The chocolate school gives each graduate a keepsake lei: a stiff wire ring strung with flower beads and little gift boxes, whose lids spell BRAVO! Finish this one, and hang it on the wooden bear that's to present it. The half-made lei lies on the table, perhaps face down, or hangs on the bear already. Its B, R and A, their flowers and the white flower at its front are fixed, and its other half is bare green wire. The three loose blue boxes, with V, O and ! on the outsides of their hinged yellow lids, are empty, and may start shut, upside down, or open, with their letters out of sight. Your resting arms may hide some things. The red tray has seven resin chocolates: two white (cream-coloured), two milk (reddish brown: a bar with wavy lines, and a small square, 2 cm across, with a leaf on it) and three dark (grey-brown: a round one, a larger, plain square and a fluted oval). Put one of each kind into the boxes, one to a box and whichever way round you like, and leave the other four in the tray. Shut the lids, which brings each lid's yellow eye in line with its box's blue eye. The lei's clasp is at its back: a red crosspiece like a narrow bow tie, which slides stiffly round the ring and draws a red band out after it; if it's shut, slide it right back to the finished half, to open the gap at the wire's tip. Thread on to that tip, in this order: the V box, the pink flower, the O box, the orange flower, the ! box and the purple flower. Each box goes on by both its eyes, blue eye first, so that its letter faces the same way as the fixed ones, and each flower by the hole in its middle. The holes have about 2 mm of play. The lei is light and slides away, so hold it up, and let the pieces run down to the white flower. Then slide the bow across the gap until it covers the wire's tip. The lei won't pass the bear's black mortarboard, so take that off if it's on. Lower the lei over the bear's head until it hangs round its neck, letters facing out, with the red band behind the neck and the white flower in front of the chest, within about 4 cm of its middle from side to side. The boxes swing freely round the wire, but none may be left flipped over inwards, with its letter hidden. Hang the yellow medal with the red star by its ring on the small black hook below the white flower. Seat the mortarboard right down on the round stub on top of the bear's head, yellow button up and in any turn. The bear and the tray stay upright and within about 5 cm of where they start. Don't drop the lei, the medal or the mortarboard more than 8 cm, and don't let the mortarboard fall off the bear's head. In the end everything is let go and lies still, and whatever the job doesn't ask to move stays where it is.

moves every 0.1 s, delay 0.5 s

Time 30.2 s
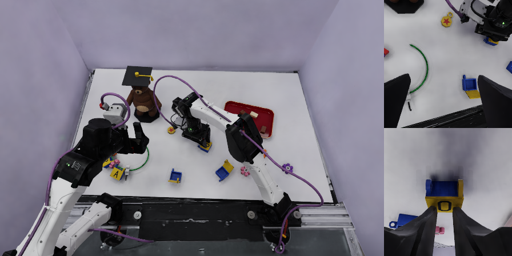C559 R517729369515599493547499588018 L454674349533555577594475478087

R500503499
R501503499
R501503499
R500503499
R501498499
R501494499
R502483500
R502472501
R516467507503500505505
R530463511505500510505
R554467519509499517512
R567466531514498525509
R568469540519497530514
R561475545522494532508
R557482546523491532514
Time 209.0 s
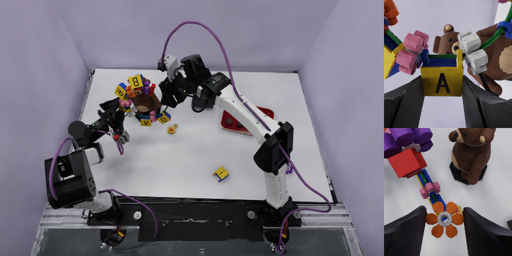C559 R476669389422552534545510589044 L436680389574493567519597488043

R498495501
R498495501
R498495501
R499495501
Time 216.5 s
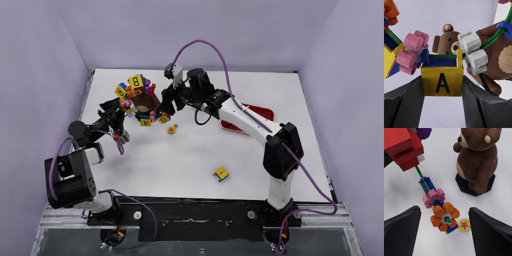C559 R474675388415537536545518588059 L436680389574494567519597488042

R502501499
R504500498
R510497496
R515494494
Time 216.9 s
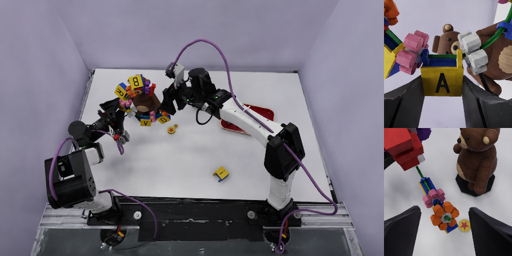C559 R475674388414536536545518588059 L436680389574494567519597488042

R525488490
R532486486
R537496481502497495500
R540509477503494490500
R537534474505489481500
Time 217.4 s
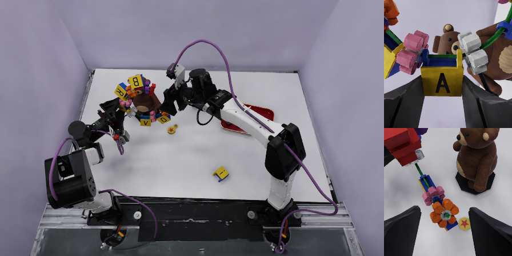C559 R477675387415537536545519587059 L436680389574493567519597488042

R534556471506485474500
R534573466507479467507
R538583461508474463507
R542579457508470464508
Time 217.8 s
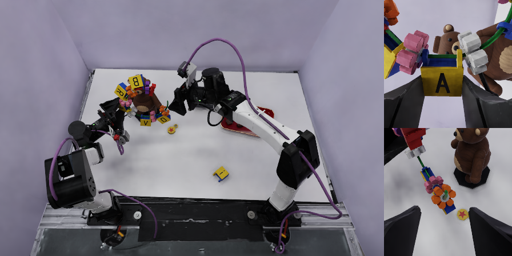C559 R486669384414535538546517587059 L436680389574493567519597488042

R544572454508468466500
R547566449508463468500
R550563445507459469500
R553560439504455470500
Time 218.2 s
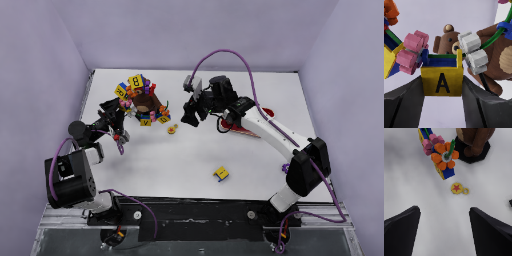C559 R496681376419550531537504593063 L436680389574493567519597488042

R556557435502452471500
R554548437499453475500
R552541439497454478500
R543529450496462483500
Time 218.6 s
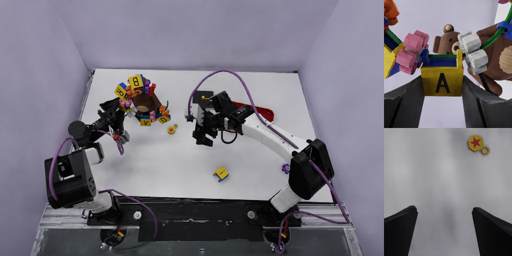C559 R509702364431572514509490599068 L436680389574493567519597488042

R536522457495469486500
R525513469495479490500
R517508478496486492500
R512505484496491494500
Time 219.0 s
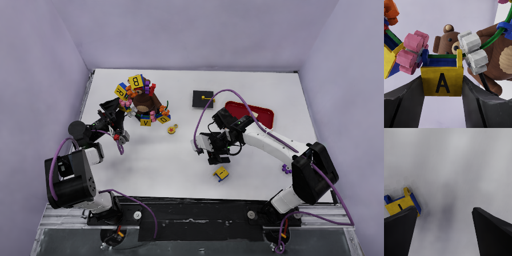C559 R523717348449586492468490594068 L436680389574493567519597488042

R510505485495493494500
R510505486495495494500
R510505486495495494500
R509505487495496494500
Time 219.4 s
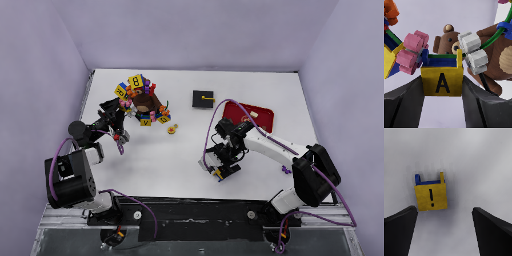C559 R530722339460590480445494583068 L436680389574493567519597488042

R508504490495498495500
R506504493496499497500
R503503496497500498500
R501502499
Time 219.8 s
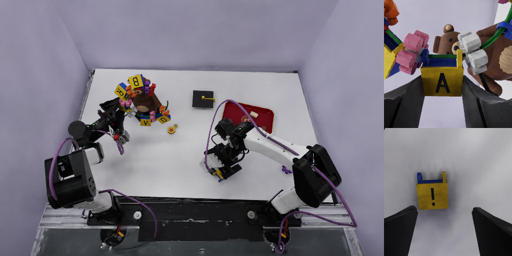C559 R530722339462590480441493581068 L436680389574493567519597488042

hold
hold
R499500502
R499499502
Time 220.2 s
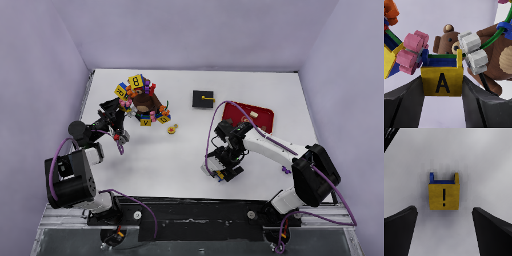C559 R532723336466591475438498579068 L436680389574493567519597488042

R499499502
R499499502
R499499501
R498499501
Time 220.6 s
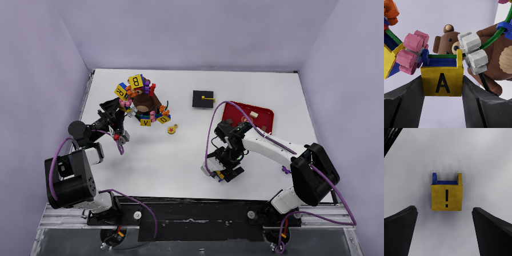C559 R533723335467591474438500579068 L436680389574493567519597488042

R498499501
R498502501
R499505501
R499512501
R499517501
R500516500
R499514501
R498512501
R499512500
R499513500
R499512500
R499511500
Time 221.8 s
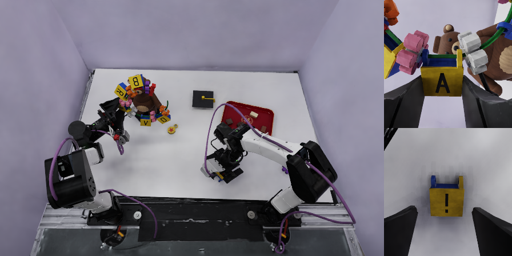C559 R533727335467591474438501579068 L436680389574493567519597488042

R500510500
R500508500
R500506499
R500505499
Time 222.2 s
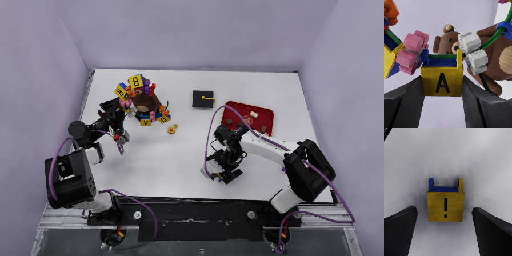C559 R533730335467591474438500579068 L436680389574493567519597488042

R500504499500500500494
R501503498500500500494
R501503498500500500487
R502503498500500500487
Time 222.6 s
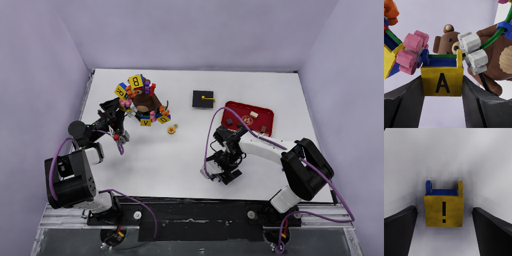C559 R532732336467591474438500579068 L436680389574493567519597488042

R501502499500500500487
R500501500500500500487
R499500500500500500487
R500500500500500500487
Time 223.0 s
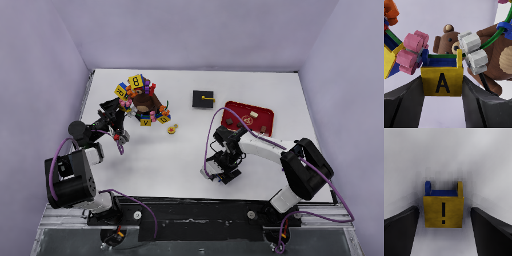C559 R532733336467591474438499579061 L436680389574493567519597488042

R500500500500500500487
R500500500500500500494
R500500500500500500494
R500500500500500500494
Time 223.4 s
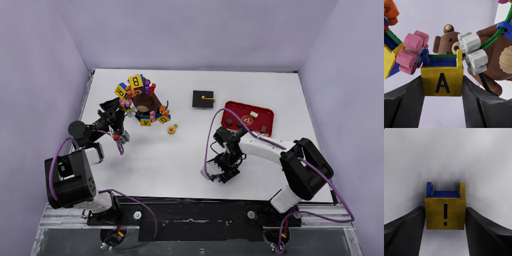C559 R533733336467591474438500579044 L436680389574493567519597488042

R500500500500500500504
hold
hold
R500500500500500500490 L499496501499498497490
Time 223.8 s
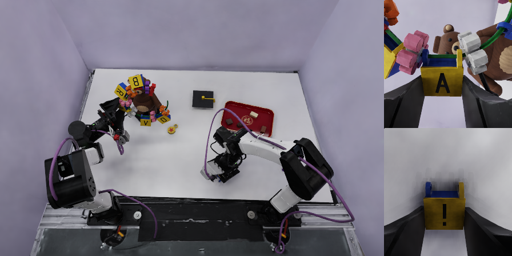C559 R533733336467591474438500579042 L436680389574493567519597488042

L498492501498496494490
L495481502498493488490
L493471503498489483490
R500495500 L491459502499487476490
R500491500 L489453500499485471490
R500480500 L487452498499486468490
R500468501 L486454496500487466490
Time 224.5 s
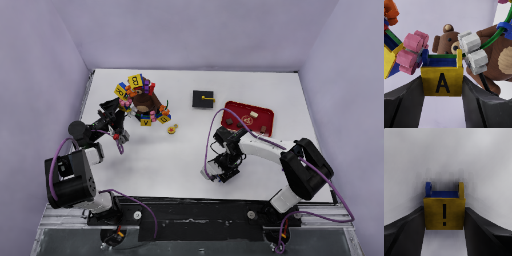C559 R533733336467591474438500579042 L436680389573493568522597486042

R494459511506500502490 L486461495500489469490
R487455523512499504490 L487467495501491472490
R477459542523498505490 L488478497501493479490
R470463557531498506490 L490486498501495485490
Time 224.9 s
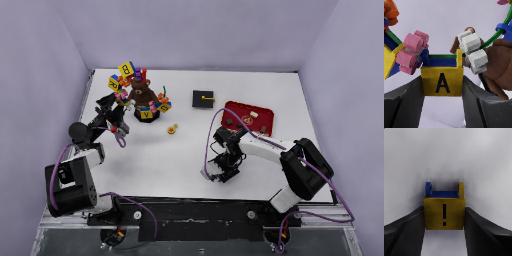C559 R533733335467591474438500579042 L435669390565482574540590487042

R461461569538499508490 L492495500501496493490
R454455579543500511490 L495500500501497499490
R449443583546502513490 L497510502501498507490
R447434583548503515490 L499520505501499514490
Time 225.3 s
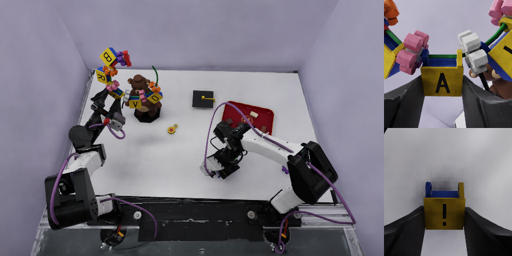C559 R531725339465591479438495579042 L433659388553467578563577490042

R448424578547505516490 L502530506500502521490
R451418574547507518490 L503536506501503526490
R455408568546510520490 L503538502502506529490
R458399563546511522490 L505541501503508531490
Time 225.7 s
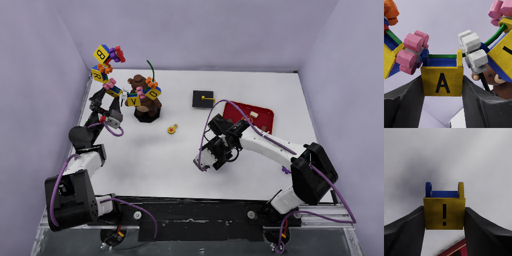C559 R523717354461592504437470572042 L433657388549465579568573490042

R462390554545513524490 L506541498504510529490
R466383548544514526490 L507538497504511527490
R471391537538514525490 L506530495504510521490
R475401529533513524490 L505523495504508517490
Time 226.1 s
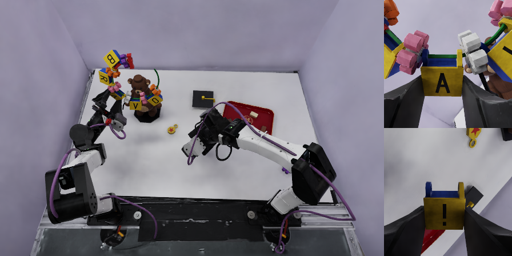C559 R509701374451576542446435554042 L434665390558475577552584488042

R476425519525510519490 L503514496504505511490
R476446512519508515490 L500510498502503507490
R475461507513506511490 L498507499501501504490
R476468505510505510490 L497506500
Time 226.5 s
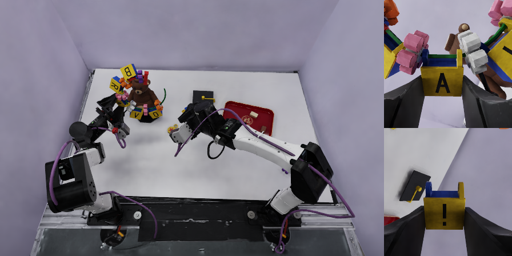C559 R500682385445552565460415534042 L435675390569487572532594486042

R481467505509505509490 L496506501
R486466505509504510490 L496506501
R492465505509504510490 L496505501
R495465505508504510490 L498503500
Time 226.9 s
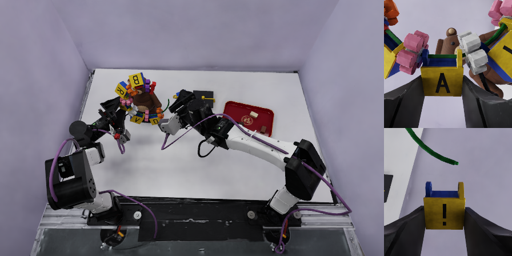C559 R491670389445533576471406520042 L437678389574492566521597488042

R496465505508504510490
R496466504507503509490
R496467504507503509490
R496467504507503509490
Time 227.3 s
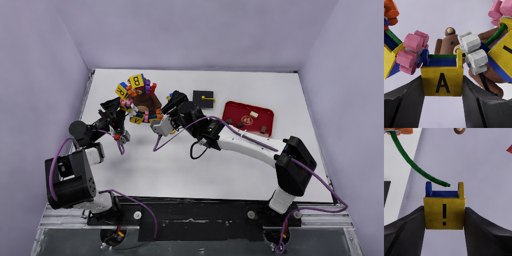C559 R486671389445532577471406519042 L437679389574493567520597489042

R497471503506502508490
R497479501505501507490
R499490500502501504490
R501497500
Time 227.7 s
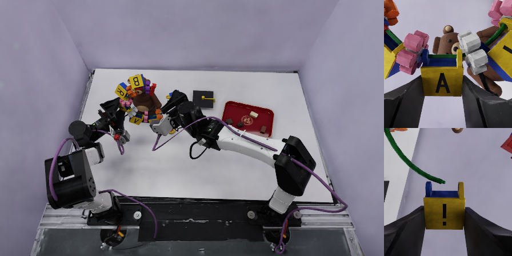C559 R486670390446531578472406518042 L436680389574494567519597488042

hold
hold
hold
hold
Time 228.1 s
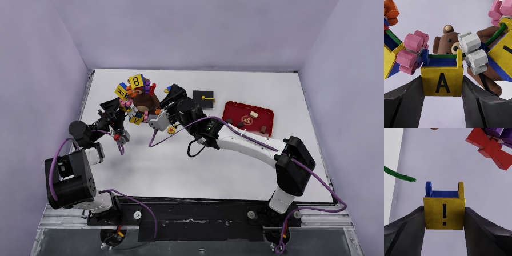C559 R485663390445523581479403513042 L436680389574494567519597488042

R500502500
R500503500500500501490
R499506500500501504490
R497509499500502506490
